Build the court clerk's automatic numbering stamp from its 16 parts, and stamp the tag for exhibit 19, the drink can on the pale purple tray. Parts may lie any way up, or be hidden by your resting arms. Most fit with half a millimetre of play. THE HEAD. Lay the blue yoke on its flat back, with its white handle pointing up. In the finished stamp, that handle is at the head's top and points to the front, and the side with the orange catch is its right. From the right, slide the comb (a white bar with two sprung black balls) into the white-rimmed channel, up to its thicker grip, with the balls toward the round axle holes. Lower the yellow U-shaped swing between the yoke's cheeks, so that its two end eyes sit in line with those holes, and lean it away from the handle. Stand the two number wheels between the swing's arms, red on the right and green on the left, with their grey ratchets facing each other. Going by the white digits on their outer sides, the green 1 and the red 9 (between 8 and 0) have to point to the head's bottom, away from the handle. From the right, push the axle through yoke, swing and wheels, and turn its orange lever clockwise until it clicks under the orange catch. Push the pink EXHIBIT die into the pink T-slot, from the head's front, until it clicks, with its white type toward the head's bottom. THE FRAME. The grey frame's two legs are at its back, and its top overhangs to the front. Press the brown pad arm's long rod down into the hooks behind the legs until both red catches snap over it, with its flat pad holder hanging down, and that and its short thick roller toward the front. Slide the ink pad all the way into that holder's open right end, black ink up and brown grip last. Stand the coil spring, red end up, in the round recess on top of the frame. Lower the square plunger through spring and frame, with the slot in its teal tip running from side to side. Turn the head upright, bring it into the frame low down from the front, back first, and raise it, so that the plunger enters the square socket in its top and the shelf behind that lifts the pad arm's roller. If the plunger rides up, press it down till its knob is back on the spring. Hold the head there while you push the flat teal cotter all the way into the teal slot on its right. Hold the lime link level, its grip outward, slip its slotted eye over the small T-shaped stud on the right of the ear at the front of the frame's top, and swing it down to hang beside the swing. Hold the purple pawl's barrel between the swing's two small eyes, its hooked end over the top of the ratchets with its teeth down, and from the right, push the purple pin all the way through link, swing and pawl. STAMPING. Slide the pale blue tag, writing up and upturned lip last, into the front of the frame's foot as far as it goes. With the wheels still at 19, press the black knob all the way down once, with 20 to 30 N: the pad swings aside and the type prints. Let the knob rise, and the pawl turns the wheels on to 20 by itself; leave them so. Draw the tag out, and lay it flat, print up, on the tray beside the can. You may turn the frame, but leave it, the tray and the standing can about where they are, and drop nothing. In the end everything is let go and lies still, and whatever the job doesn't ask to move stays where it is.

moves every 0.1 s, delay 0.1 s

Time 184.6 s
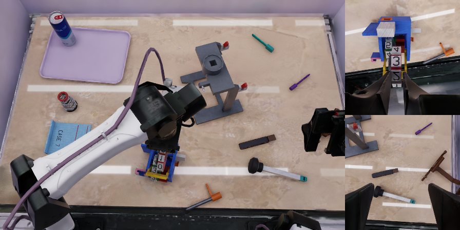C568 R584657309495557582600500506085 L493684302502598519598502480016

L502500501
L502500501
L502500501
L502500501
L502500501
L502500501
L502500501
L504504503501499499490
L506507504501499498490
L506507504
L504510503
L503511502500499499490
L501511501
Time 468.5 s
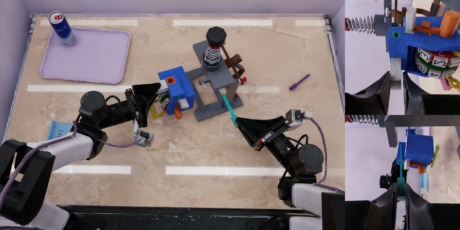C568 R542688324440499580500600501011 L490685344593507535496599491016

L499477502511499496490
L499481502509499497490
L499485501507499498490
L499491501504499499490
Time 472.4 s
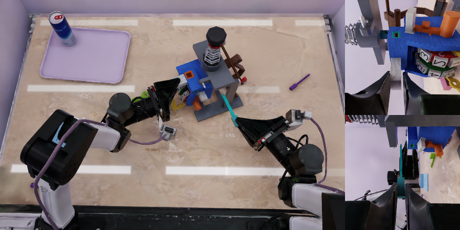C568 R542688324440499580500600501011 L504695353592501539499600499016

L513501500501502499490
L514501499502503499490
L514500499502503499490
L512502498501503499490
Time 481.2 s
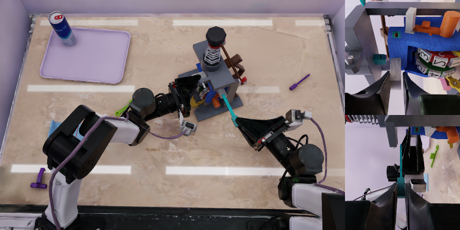C568 R542688324440499580500600501011 L519696356593500536500600499016

L500479499503500500490
L500476499503501499490
L500474499503501499490
L500473499503501499490
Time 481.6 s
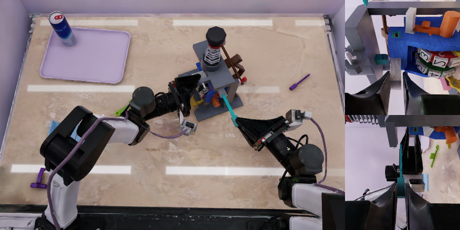C568 R542688324440499580500600501011 L518694356593501537499600499016

L500471499503501498490
L500470499504501498490
L500469499504501497490
L500473500504500497490
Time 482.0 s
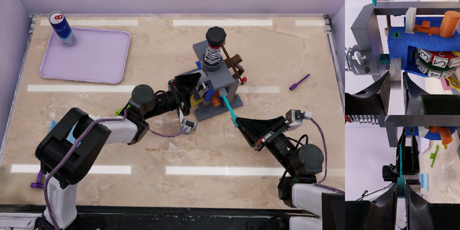C568 R542688324440499580500600501011 L518692356593503537498600498016

L500477500504500497490
L500480501503500497490
L500482501503500497490
L500482501503500497490
L500481501503500497490
L500481501503500497490
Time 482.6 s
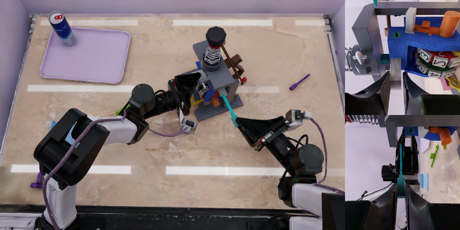C568 R542688324440499580500600501011 L518692356593503537498600497016

L500481501503500497490
L500482501503500497490
L500482501503500497490
L500483501503500496490
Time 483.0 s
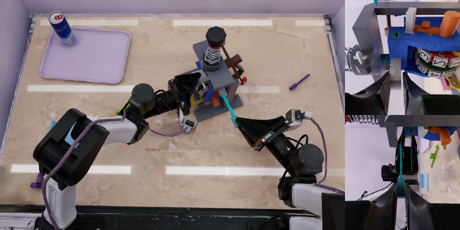C568 R542688324440499580500600501011 L518692356593504537497600497016

L500483501504500496490
L500484501504500496490
L500485500504500497490
L500486500504500497490
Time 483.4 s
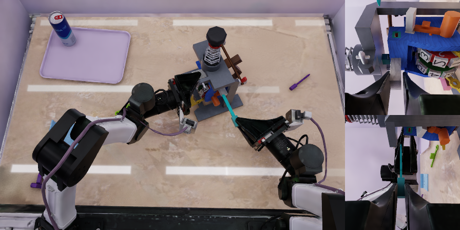C568 R542688324440499580500600501011 L518691356593503537498600497016

L500488500504500497490
L500490500504500498490
L500494500503500498490
L500497500
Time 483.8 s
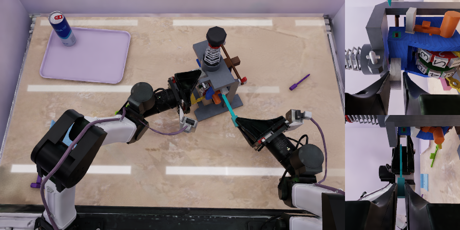C568 R542688324440499580500600501011 L518688356593501537500600499016

hold
hold
hold
hold
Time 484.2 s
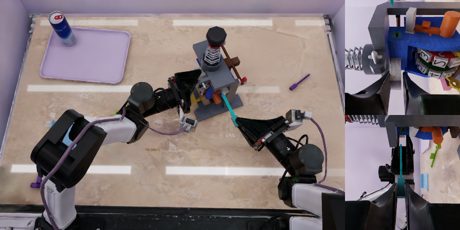C568 R542688324440499580500600501011 L518688356593500537500600499016

R500496503501500500490
R500491506503500500490
R499490511503501500490
R498489516503501500490
R496493517
R494499517
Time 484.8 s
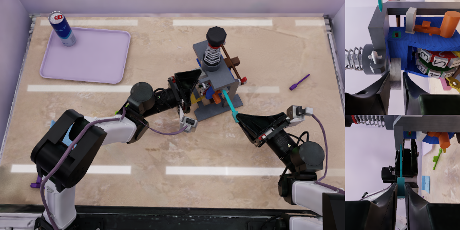C568 R542684327441495580500600506011 L518688356593500537500600499016

R494505516497501501490
R494505516497501501490
R495505516497501501490 L501499499
R496507514496502500490 L502499497
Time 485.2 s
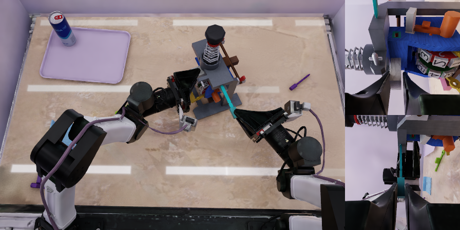C568 R540684329439495579499600506011 L517688358592500539500600499016

R496510512495502500490 L504499495
R496513511494502500490 L505499494501503500490
R496515510493501499490 L505499494501503500490
R496515510493501499490 L505499494501503500490
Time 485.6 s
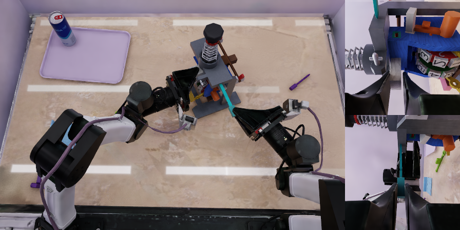C568 R540684329439494579498600506011 L517688358592500540500600499016

R497515510493501499490 L505499494501504500490
R497515510493501499490 L505499494501503500490
R497514510493501499490 L505499494501503500490
R497514509493501499490 L505499494501503500490
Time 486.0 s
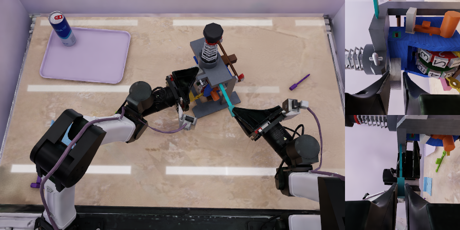C568 R540684330439494579498600507011 L517688358592500540500600499016

R497514509492501499490 L505499494501503500490
R497514509492501499490 L505499494501503500490
R497514509492501499490 L505499494501503500490
R497514509492501499490 L505499494501503500490
R497514509492501499490 L504499494501503500490
R497514509492501499490 L504499495501503500490
R497514509492501499490 L504499495501503500490
R497514510492501499490 L504499495501503500490
R497514509492501499490 L504499495501503500490
R497514509492501499490 L504499495501503500490
R497514509492501499490 L504499495501503500490
R497514509492501499490 L504499495501503500490
R497514510492501499490 L504499495501503500490
R498516509492501498490 L504499495501503500490
R498518509491501498490 L504499495501503500490
R500520508491499497490 L504499495501503500490
R502521507490497496490 L504499495501503500490
R500522510490497496490 L504499495501503500490
R498522512490499496490 L504499495501503500490
R496523515490501497490 L504499495501503500490
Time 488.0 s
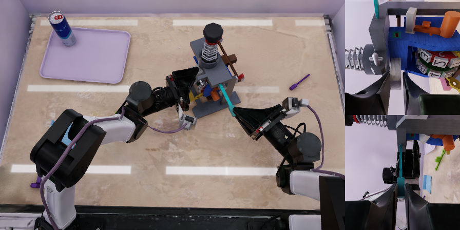C568 R540684330437495577499600506011 L517688358592500540500600499016

R496523515490502497490 L504499495501503500490
R495520518491502498490 L504499495501503500490
R495516520492502498490 L504499494501503500490
R496516519492503498490 L505499494501503499490
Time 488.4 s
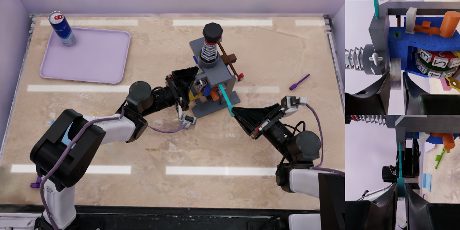C568 R539684330435495576499600506011 L516688359592500540500600499016

R497516518492503498490 L506499493501504499490
R498516517492504498490 L507499492501504499490
R499516517492505498490 L507499492501504499490
R500516517492505498490 L507499492501504499490
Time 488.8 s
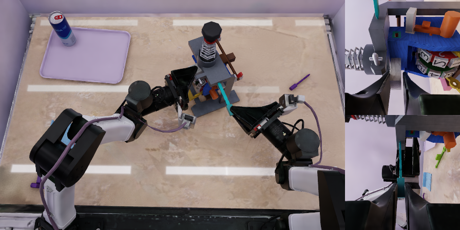C568 R538684330434495575499600506011 L516688359591500541500600499016

R500516517492505498490 L507499492501504499490
R501516517492505498490 L507499492501504499490
R501516517492505498490 L507499492501504499490
R501516517492505498490 L507499492501504499490
R501516517492505498490 L507499492501504499490
R501516517492505498490 L507499492501504499490
R501516517492505498490 L507499492501504499490
R501516517492505498490 L507499492501504499490
R500500500500500500490 L507499492501504499490
L507499492501504499490
L507499492501504499490
L507499492501504499490
L507499492501504499490
L507499492501504499490
R500500500 L507499492501504499490
L507499492501504499490
L507499492501504499490
L507499492501504499490
L507499492501504499490
L507499492501504499490
L507499492501504499490
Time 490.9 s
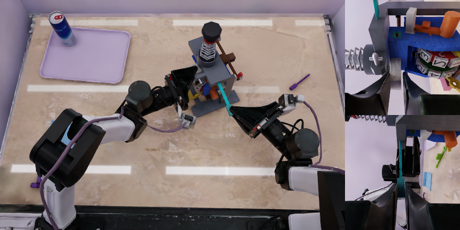C568 R538684330434495575499600506011 L516688359591500541500600499016

L507499492501504499490
L507499492501504499490
L507499492501504499490
L507499492501504499490
L507499492501504499490
L507499492501504499490
L507499492501504499490
L507499492501504499490
R501503498 L507499492501504499490
R501505496498499500490 L507499492501504499490
R502507491497498500490 L507499492501504499490
R503510485495497500490 L507499492501504499490
R505513483495497499490 L507499492501504499490
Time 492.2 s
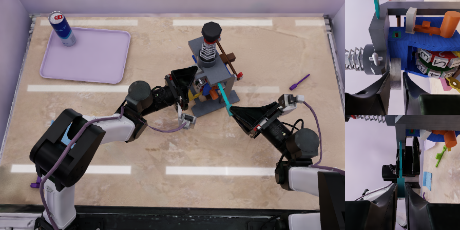C568 R538685330433496575499600504011 L516688359591500541500600499016

R507514482496497497490 L506499493501504499490
R508513487496497497490 L504499495501503499490
R508513489496497497490 L502499497
R504509494498497498490 L501499498
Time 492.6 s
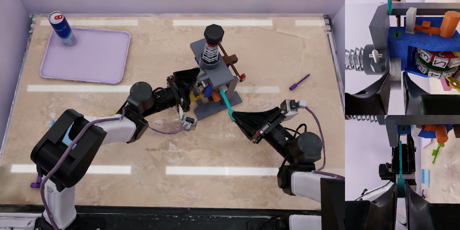C568 R540687327434500575500600499011 L518688357592500538500600500016

R501506498500497498490 L500499498
R498502500502498498490
R497501503503498498490
R497499506503498499490
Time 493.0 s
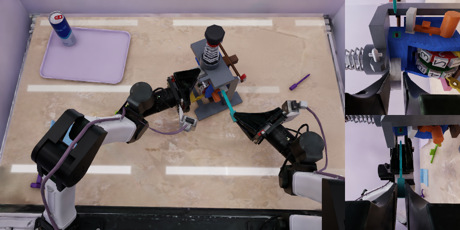C568 R541688327434501575500600498011 L518688357593500538501600500016

R498499506503499499490
R496498505503498499490
R494498503503497499490 L499498500
R494498503503497499490 L499498500
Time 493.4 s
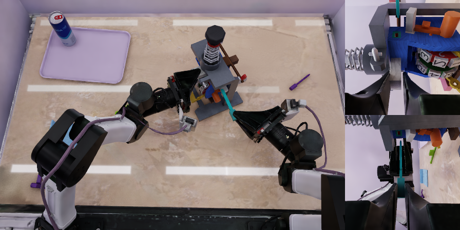C568 R540688329433502574500600498011 L518688357593500537501600500016

R496499502503498499490 L499498500
R498500501503498499490
R498499501503498499490 L499498501
R498499501503498499490 L499498501
